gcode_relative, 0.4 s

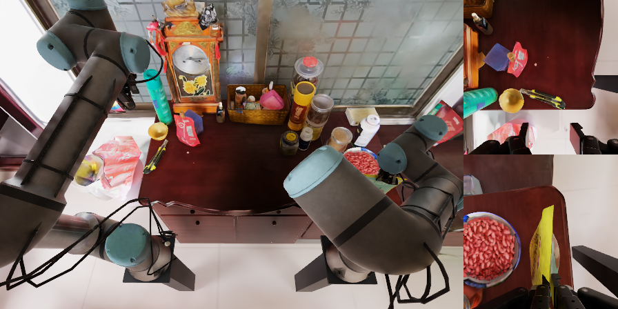R 267 -495 104, 1 0 -100, -99 13 -1, 6. L 420 369 380, 0 0 -100, -100 1 0, 52. Camera -181 29 983, 53 3 -84, 1 -100 -3

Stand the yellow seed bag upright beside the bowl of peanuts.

T1 G91 G1 X-0.1 Y-0.2 Z0.4 A0.0 B0.0 C0.0 S45.4
T2 G91 G1 X0.0 Y0.0 Z0.0 A0.0 B0.0 C0.0 S52.1
